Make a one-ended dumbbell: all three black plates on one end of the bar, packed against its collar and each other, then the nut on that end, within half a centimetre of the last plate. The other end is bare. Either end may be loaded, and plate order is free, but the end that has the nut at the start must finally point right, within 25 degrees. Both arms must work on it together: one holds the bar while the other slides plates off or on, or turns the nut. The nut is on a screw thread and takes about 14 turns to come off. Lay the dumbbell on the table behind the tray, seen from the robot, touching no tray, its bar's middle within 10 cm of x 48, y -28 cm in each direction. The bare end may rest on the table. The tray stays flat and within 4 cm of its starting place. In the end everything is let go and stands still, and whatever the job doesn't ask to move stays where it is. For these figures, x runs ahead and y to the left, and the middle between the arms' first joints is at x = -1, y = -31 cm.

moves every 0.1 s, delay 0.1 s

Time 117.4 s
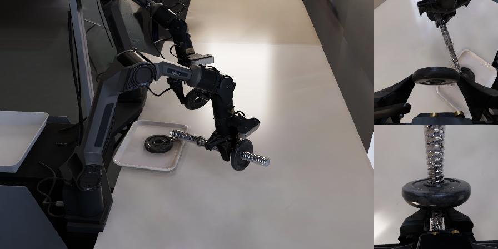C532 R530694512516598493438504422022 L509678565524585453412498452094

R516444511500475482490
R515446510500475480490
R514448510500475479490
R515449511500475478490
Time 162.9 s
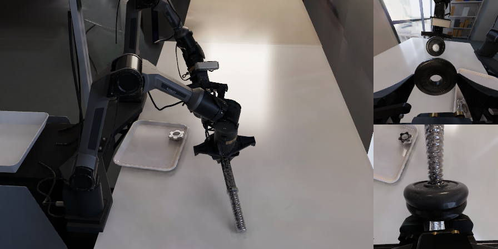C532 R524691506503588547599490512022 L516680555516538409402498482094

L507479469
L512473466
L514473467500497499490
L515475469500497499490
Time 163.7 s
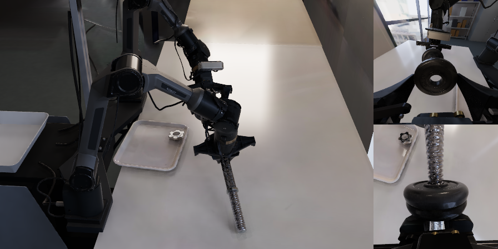C532 R524691506503588547599490512022 L518673538512539409401497485094

L513498483500496498490
L512498488500497498490
L511497490500497498490
L510497490499497498490
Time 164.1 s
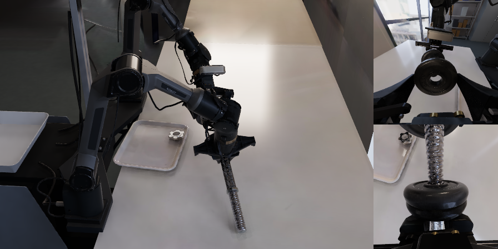C532 R524691506503588547599490512022 L518674534512539409401496485094

L511496490499497497490
L511496489500497497490
L510496488500497497490
R498499503 L509496487500498498490
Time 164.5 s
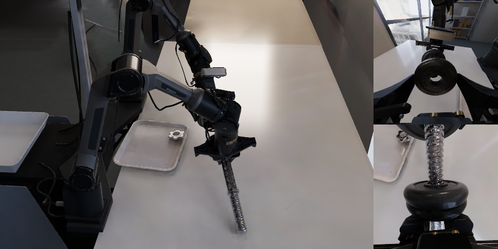C532 R525691504504589545599490511022 L520675533514539409401497484094

R498499504 L508496489
R498499505 L507496491
R497499506 L507495492500498498490
R497499506 L506494493500498498490
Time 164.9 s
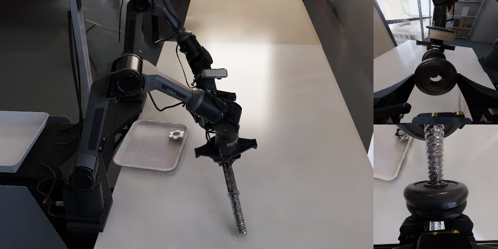C532 R526692504505589545599490510022 L520676532514539409401497484094

R497498506 L506494493500498498490
R497498507 L506494493500498498490
R497498507 L506494493500498498490
R496498507 L505494494
R496498507 L504494494
R496498507 L504494494
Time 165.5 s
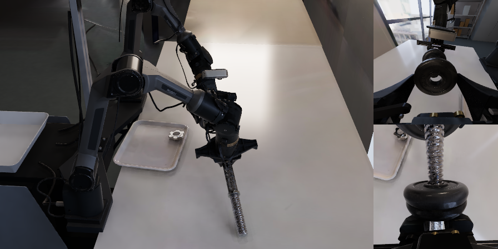C532 R526692503505589545599489510022 L521676531515540409402497483094

R496498507 L502491503
R495498508 L500487511
R495498508 L498487520
R496498505 L495487526
R499499498 L494496531
R504500491 L493504533
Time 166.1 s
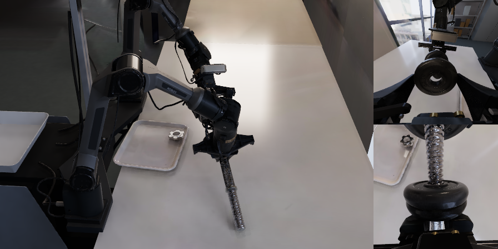C532 R523691509501588548599492514022 L520674538515540409402497482094

R506501489499503498490 L493509532
R505501491499503498490 L494509528
R504501494 L495506523
R501502498 L496503514
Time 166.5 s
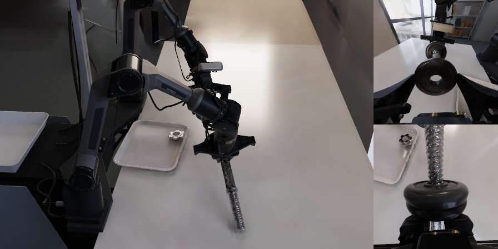C532 R525691506504588547599490511022 L518677548516539409402497481094

R499502500 L496503512
R498502501 L495504511
R498502501 L496505512
R498502501 L496506511
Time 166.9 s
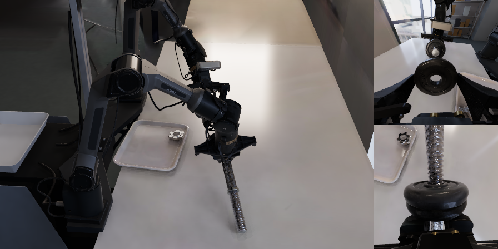C532 R525691506504588547599489511022 L517678551516539409402498482094

R498501501 L496505510
L496505509
L495505509
L495504508
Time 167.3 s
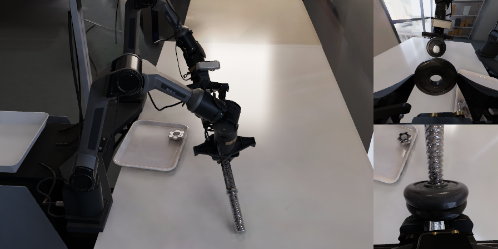C532 R525691506504588547599490511022 L517680554516539409402499482094

L496503505
L497501503
L497501502
L497500502
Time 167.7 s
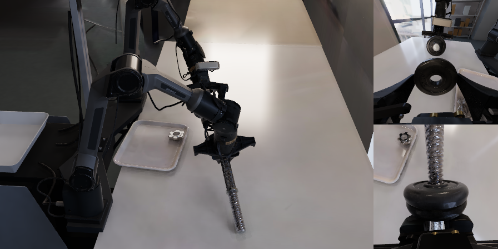C532 R525691506504588547599490511022 L517680555516539409402499482094

L497500502
L497500501
L498501501
L499500500
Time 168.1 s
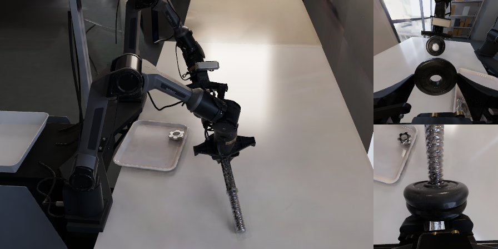C532 R525691506504588547599490511022 L516680555516539409402498482094

hold
hold
L502493491
L504486481
L506479474
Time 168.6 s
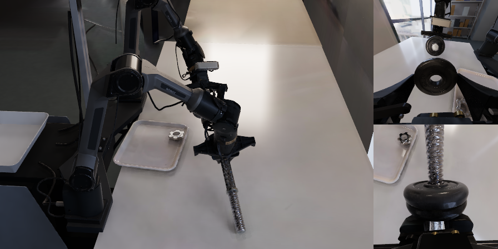C532 R525691506504588547599490511022 L515680553514539409401496483094

L510474471
L513473471
L515474471500498498490
L514481476500497498490
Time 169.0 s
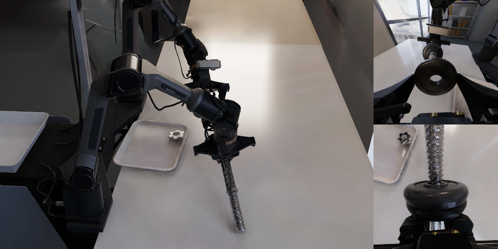C532 R525691506504588547599490511022 L516674544512539409401496485094

L512487482500497498490
L511492487500497498490
L511494490500497498490
L512495490500496498490
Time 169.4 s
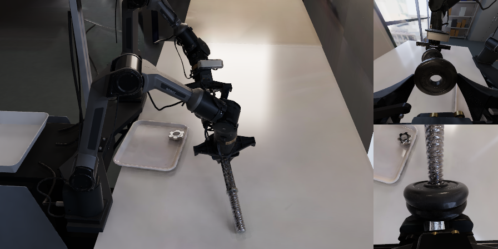C532 R525691506504588547599490511022 L517672539511539409401497487094

L512497490500496498490
L512498490500496498490
L511498491500497498490
L510496494500497498490
